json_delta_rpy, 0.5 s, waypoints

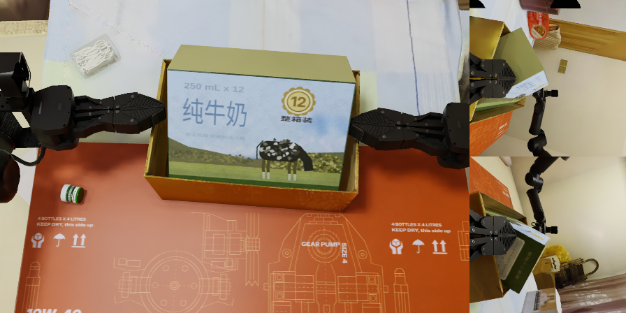R 428 -166 160, 10 99 -1, 96 -10 -25, 0. L 452 133 163, 9 -99 -5, -97 -10 23, 0. Camera 160 -2 845, 31 2 -95, 1 -100 -2

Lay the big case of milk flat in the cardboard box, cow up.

{"right": {"position": {"x": -14.1, "y": 3.9, "z": -11.1}, "rotation": {"roll": -0.5, "pitch": -11.5, "yaw": -2.5}}, "left": {"position": {"x": -12.3, "y": -2.7, "z": -13.4}, "rotation": {"roll": -1.2, "pitch": -11.3, "yaw": 2.4}}}
